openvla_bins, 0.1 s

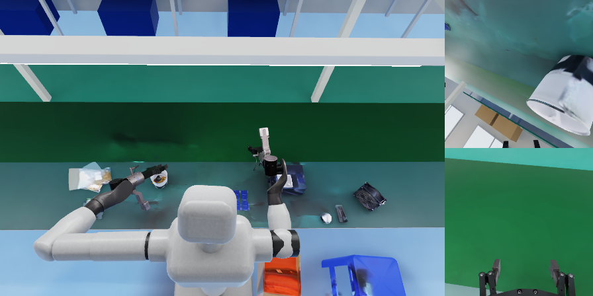R 189 -8 1423, -11 -36 93, 99 -10 7, 71. L -302 94 1330, 55 -30 78, -81 3 59, 36. Camera 1322, 2 -53 -85

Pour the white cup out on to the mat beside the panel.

128 128 128 128 128 128 255 128 131 127 134 124 141 131
